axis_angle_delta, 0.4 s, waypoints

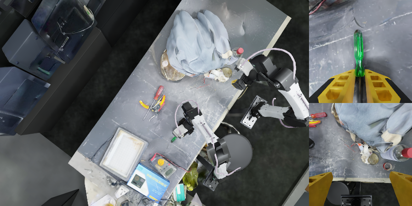R 278 -278 298, 44 1 -90, -2 -100 -2, 94. L 335 136 22, 3 65 -76, 95 -25 -17, 15. Camera 528 134 1356, 3 -5 -100, -85 -53 0

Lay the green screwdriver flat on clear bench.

right position: 0.0 0.0 0.0
left position: 0.2 0.0 -0.5; rotation: -0.44 -0.68 0.59 0.9; gripper: 3.4
